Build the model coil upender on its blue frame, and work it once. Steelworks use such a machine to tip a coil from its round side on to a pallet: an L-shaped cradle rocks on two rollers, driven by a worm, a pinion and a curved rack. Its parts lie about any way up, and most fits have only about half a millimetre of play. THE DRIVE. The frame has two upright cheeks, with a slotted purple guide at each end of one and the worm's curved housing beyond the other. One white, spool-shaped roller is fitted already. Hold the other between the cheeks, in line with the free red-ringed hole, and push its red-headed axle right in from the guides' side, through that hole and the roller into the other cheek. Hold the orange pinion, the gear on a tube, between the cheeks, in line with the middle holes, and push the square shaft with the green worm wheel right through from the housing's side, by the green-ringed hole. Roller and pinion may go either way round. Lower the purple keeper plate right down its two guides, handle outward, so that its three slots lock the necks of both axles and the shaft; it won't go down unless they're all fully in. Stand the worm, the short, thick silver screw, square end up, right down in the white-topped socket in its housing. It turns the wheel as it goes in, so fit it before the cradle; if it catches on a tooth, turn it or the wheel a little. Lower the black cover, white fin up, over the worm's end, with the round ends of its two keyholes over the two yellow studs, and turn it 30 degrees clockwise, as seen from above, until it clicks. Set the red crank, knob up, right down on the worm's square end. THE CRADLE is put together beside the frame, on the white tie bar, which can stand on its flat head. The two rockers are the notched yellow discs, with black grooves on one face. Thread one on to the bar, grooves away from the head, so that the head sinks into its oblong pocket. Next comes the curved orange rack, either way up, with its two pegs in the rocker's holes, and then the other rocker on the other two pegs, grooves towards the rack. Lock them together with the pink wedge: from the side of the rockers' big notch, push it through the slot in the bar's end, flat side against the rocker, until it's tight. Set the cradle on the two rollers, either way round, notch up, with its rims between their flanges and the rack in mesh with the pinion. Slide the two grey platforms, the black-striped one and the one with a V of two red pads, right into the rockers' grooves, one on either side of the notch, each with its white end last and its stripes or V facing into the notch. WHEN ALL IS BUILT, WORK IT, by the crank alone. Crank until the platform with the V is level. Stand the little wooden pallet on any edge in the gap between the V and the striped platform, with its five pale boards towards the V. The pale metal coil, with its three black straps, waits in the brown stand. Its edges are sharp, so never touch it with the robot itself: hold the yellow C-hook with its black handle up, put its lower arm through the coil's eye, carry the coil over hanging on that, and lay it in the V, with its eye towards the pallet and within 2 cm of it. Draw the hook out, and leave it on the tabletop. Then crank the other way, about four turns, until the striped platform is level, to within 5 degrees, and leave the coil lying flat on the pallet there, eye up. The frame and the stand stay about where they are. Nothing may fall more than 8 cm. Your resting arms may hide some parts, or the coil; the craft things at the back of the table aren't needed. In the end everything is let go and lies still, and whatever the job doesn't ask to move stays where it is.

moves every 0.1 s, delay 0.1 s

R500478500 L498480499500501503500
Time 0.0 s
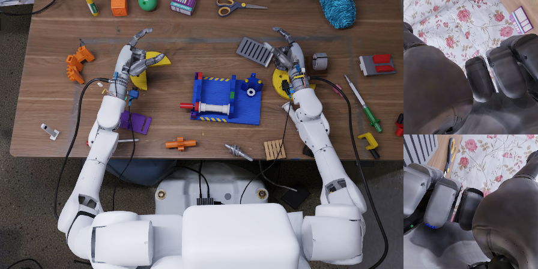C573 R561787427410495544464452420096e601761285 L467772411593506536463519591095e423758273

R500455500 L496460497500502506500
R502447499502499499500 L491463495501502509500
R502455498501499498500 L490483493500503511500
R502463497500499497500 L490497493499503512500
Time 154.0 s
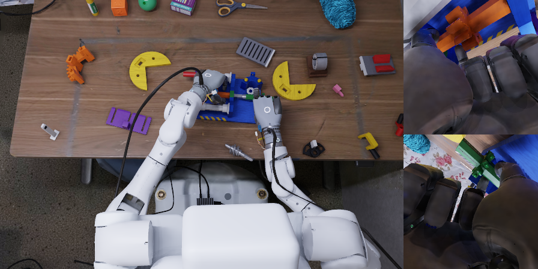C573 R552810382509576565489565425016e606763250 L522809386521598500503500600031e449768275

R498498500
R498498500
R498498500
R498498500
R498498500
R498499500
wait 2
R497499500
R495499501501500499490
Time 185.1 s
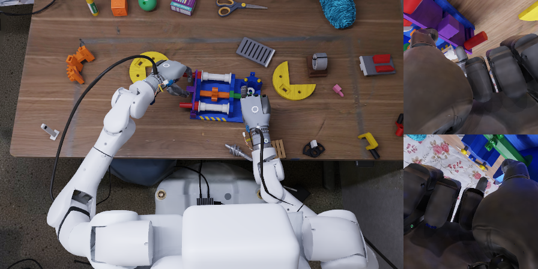C573 R540798378508576565490565425031e603763249 L490794387525597498508499600034e418754276

L498498501
L499498501
L499498501
L499498501
L499498501
L499498501
L499499501
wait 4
R499501485497501506500
R498503471493502512500
R499503477495502509500
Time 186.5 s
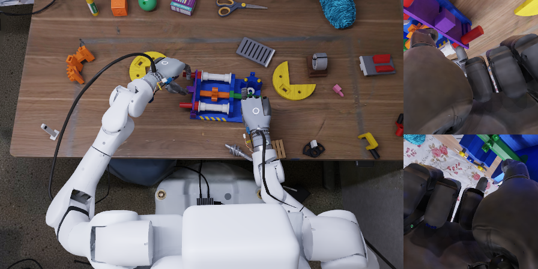C573 R540798377506577564487564424031e604763247 L490792388525597499508499600034e417753276

R500502476495502508500
R499503469493502512500
R499502477496502508500
R500502476496502508500
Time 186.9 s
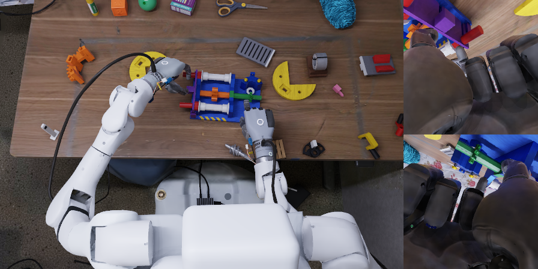C573 R540800364494583555475552418031e605760238 L490792388525597499508499600034e417753276

R498503469493502512500
R499503477495501508500
R500502477495502508500
R499503470493502512500
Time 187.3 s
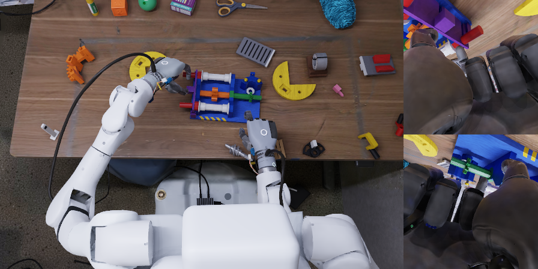C573 R539801355484586549467542415031e607756230 L490792388525597499508499600034e417753276

R499503476495501508500
R500502479496501507500
R499502477495502509500
R500502476495502508500
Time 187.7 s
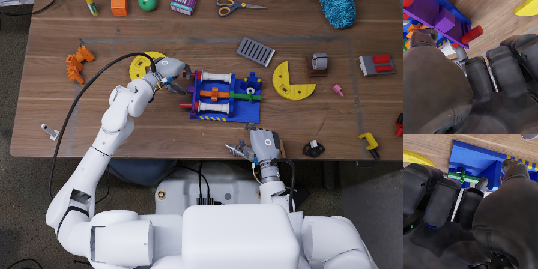C573 R539802345474587542460530413031e609751223 L490792388525597499508499600034e417753276

R500501486497501505500
R500501489498500504500
R500500489498500504500
R500501489498501504500
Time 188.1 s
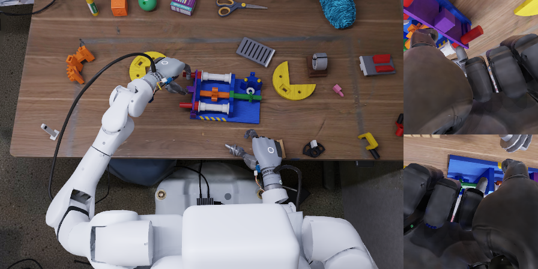C573 R539803339468586539457523413031e610748219 L490792388525597499508499600034e417753276

R500500491498501504500
R500501492498501503500
R500500493499500503500
R499500493499500503500
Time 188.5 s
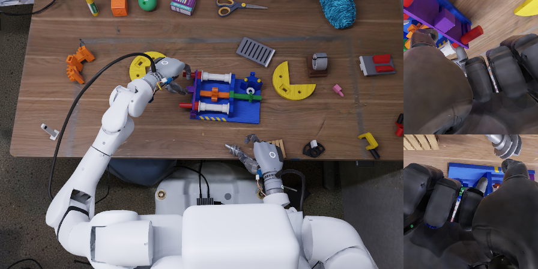C573 R539803335463586536455517412031e610745216 L490792388525597499508499600034e417753276

R501500493499501502500
R500500495
R500500498
hold
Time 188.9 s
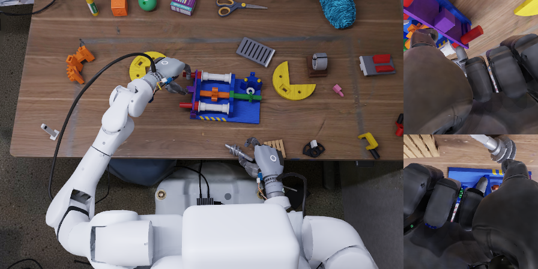C573 R539804332462586535454515412031e611743214 L490792388525597499508499600034e417753276

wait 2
R503512499496503502500
R506526497492506504500
R504528499493504502500
R500522503497502500500
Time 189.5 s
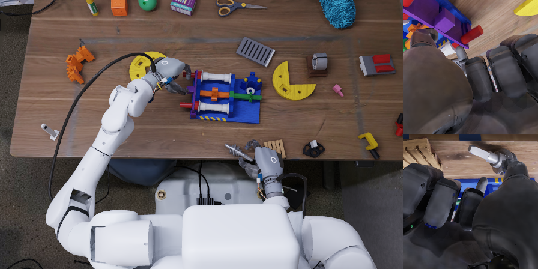C573 R540810332460586531450508414031e608745214 L490792388525597499508499600034e417753276

R497515505
R495512503
R496506502500500501487
R497502500499500501487
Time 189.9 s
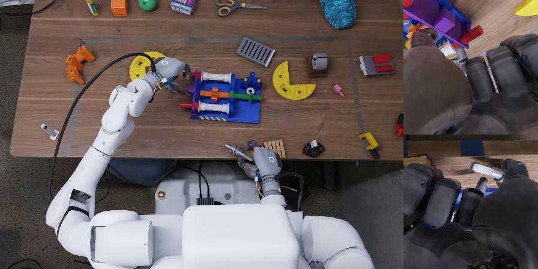C573 R540815333461587530449507414031e606748215 L490792388525597499508499600034e417753276

hold
hold
hold
hold
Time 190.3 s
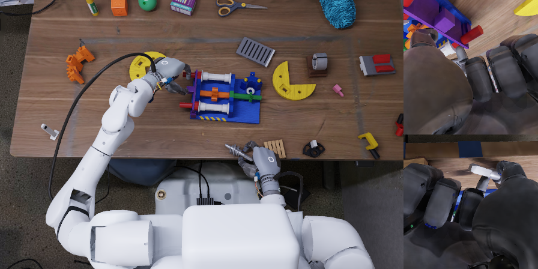C573 R539816333460587530449506414020e605748215 L490792388525597499508499600034e417753276

R500500500500500500480
R500500500500500500480
R500500500500500500491
R500500500500500500491
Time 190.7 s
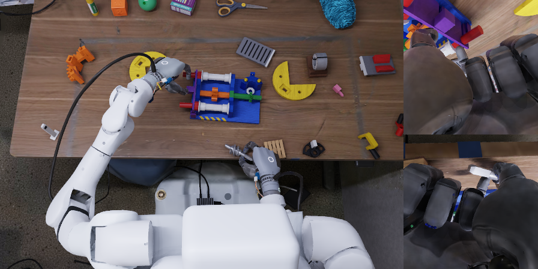C573 R539816333460587529449505414012e605748215 L490792388525597499508499600034e417753276

R500500500500500500491
R500494500
R500488500
R500481500
R500478500
R500476500
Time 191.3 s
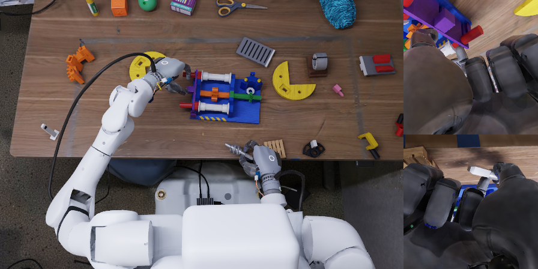C573 R539811333460587529449505414012e606747215 L490792388525597499508499600034e417753276

R500475500
R500485500
R500495500
hold
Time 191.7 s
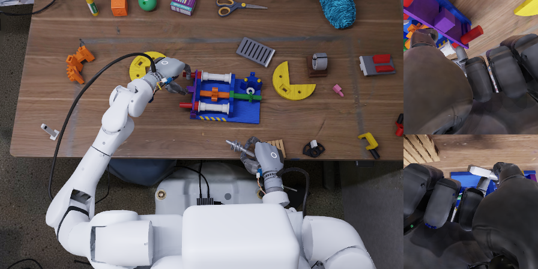C573 R539803333460587530449506414012e608746214 L490792388525597499508499600034e417754276

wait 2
R502495506503495494491 L511499504505495502500
R503490513505490489491 L522497508511491504500
R503486518506488487491 L536498502513492502500
R503486520507488487491 L537500500512492502500
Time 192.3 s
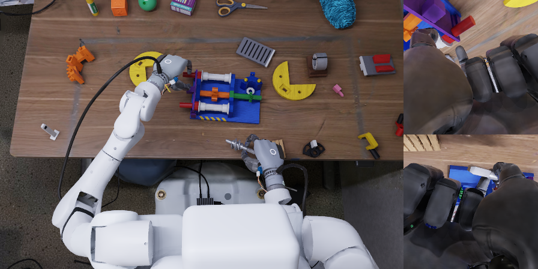C573 R539802336466589529458513410012e612745219 L492790392519597513498487599034e422757275

R503487520507488487491 L536502500512491503500
R503488520507487487491 L537501501512491503500
R503488520507487487491 L538503500512492503500
R504488520507488486491 L537503502512491503500
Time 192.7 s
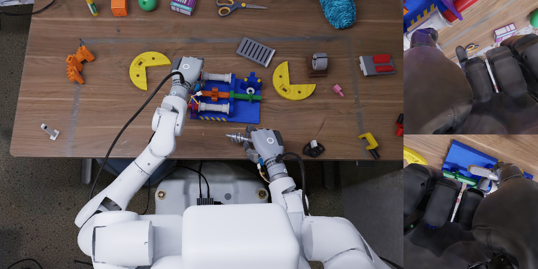C573 R540797342477592533478528406012e621744229 L503789396509593535485467593034e434764273

R504489520507488486491 L525504499506495501500
R504490520507488487491 L514505496
R505491520507488487491
R505492520507488487491
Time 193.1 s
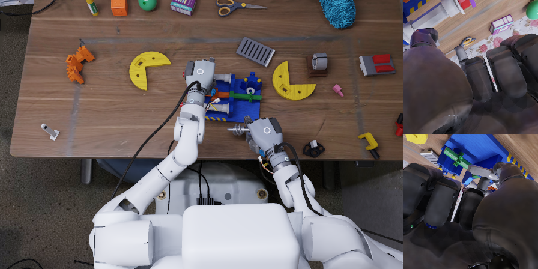C573 R541794349488592538500538408012e628741239 L511790396505590543480459589034e444767273

R505492520507488486491
R505492521507488486491
R505491521507488486491
R505491521507488486491
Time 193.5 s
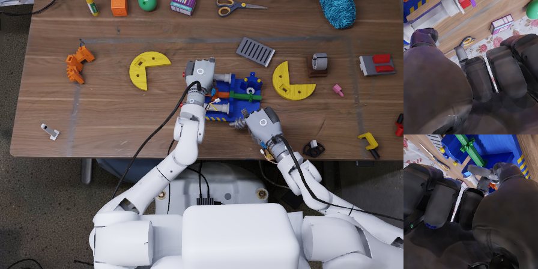C573 R542792356497589545524544414012e633736249 L511789396505590543480459589034e444767273

R505492520507488487491
R505492521507488487491
R505492521507488487491
R505491521508488486491e503495515
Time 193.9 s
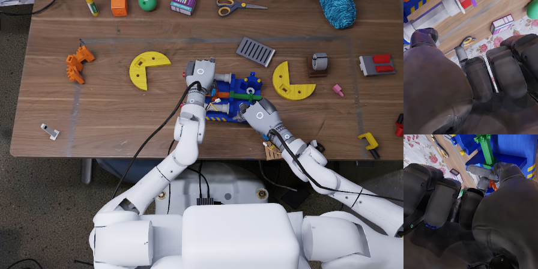C573 R543790362504586552544545422012e637732257 L511789396505590543480459589034e444767273

R505491521508488486491e501498513
R506492521507489487491
R506492522507489487491
R505492521507488487491
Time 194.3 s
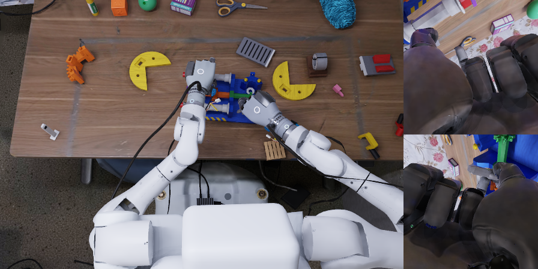C573 R544788368509579561565542436012e638729264 L511789396505590543480459589034e444767273

R504494520506488487491e498503515
R504494521506488487491e496506515
R504492522507489488491
R504492523507489488491
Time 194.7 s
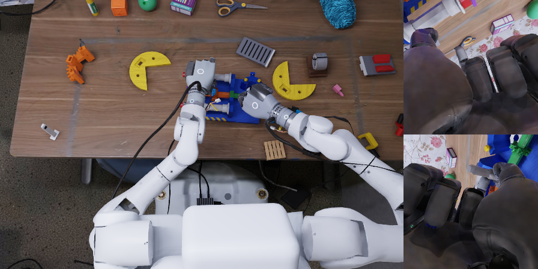C573 R545787376512570571584531455012e637729271 L511789396505590543480459589034e444767273

R502496519506488488491
R502496520506488488491
R502497518506489489491
R502497516505491490491e494505515
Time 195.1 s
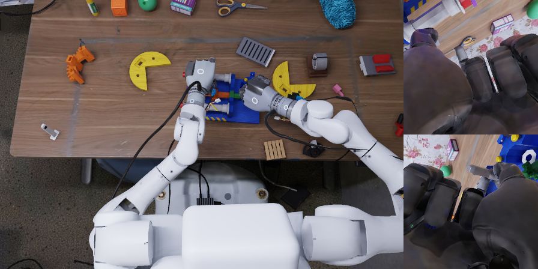C573 R546786383511560579595519473012e636729279 L511789396505590543480459589034e444767273

R501498512504493492491e495506512
R499497508502496497491
R500498507502497497491
R501501507502496495491
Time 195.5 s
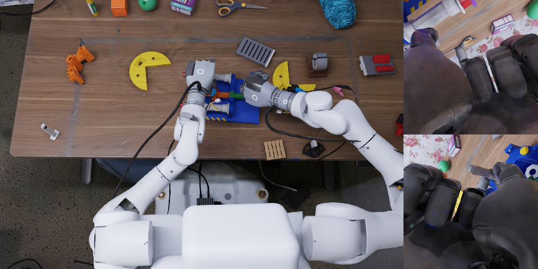C573 R547786387509556583598511482012e635730283 L511789396505590543480459589034e444767273

R500501507502495495491
R500500508503495495491
R500500507502495495491
R499500503501497498491
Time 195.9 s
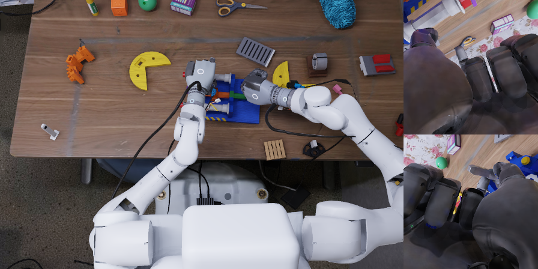C573 R548786390507552585599504489012e634730286 L511789396505590543480459589034e444767273

R499499502
hold
hold
hold
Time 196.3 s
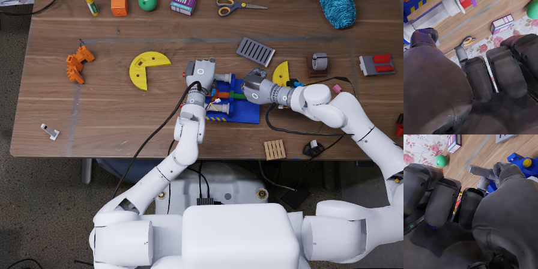C573 R547786391506551586600503491012e633730287 L511789396505590543480459589034e444767273

hold
hold
R499501501501500501491
hold
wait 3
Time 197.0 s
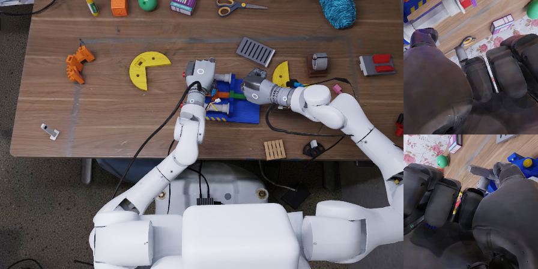C573 R547787391506550586600504491012e633730286 L511789396505590543480459589034e444767273

hold
R500504500
R500508500
R499511499
R499511499
R499510499
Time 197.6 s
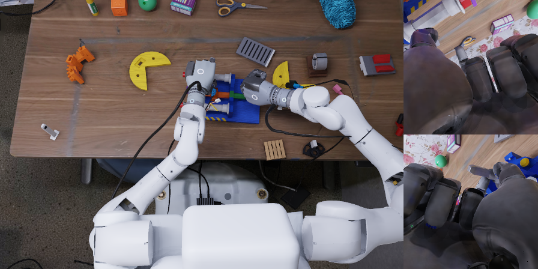C573 R547789391506550586600504491012e633731286 L511789396505590543480459589034e444767273

R500509499
R499506499
R499505499
R499506500
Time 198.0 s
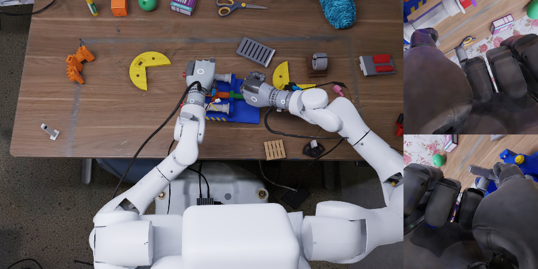C573 R547792391506550586600504491012e632732286 L511789396505590543480459589034e444767273

R500505500
R500506499
R500506500
R499505499
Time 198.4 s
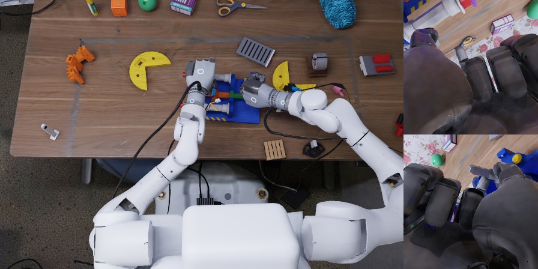C573 R547794391506550586600504491012e632733286 L511789396505590543480459589034e444767273

R499502500
hold
hold
hold
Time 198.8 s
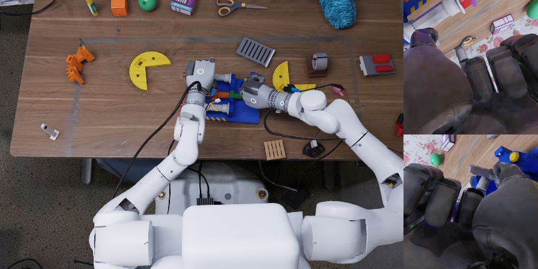C573 R547795391506550586600504491012e632734285 L511789396505590543480459589034e444767273

hold
R500500500
R500501500
R500502499
R500503499500499501491
R500504499
R500506499
R500506499
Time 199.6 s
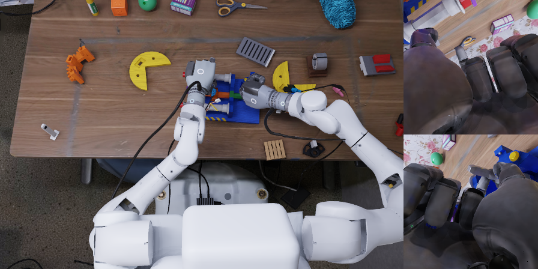C573 R547796391505550587600505492012e632734285 L511789396505590543480459589034e444767273

R500506499
R500506499
R500506499
R500507499
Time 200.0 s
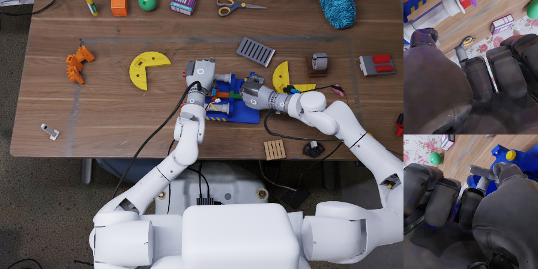C573 R547798391505550587600505492012e631735285 L511789396505590543480459589034e444767273

R500509498
R500510498
R500512497
R500513497
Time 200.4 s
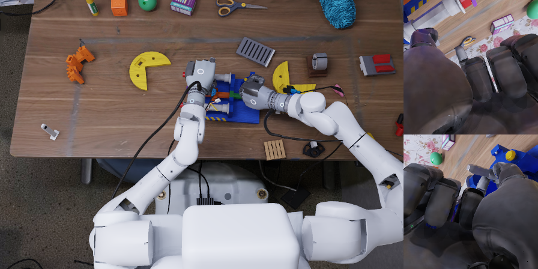C573 R547799392504549587600505492011e631735285 L511789396505590543480459589034e444767273

R501514496
R501513495
R500500500500500500491
R500500500
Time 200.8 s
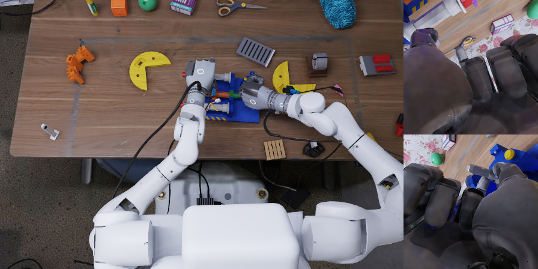C573 R547799392504548588600506492011e631736285 L511789396505590543480459589034e444767273

hold
hold
hold
hold
R501503498501498500491
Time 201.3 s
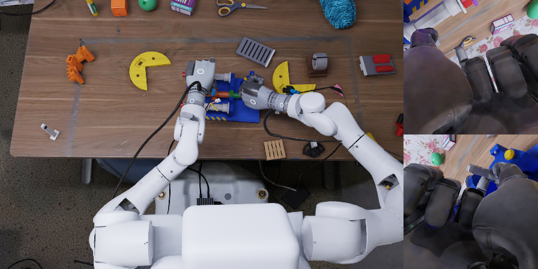C573 R547799392504548588600506493011e631736285 L511789396505590543480459589034e444767273

R501504497502496501491
R501503497501497501491
R501503498
R500502498499495500491
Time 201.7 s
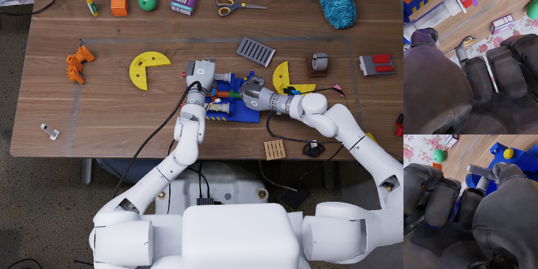C573 R547800392500546589600507496011e631735285 L511789396505590543480459589034e444767273

R500502498499491500491
R501501499499489500491
R501502498499489500491
R501502498499491500491
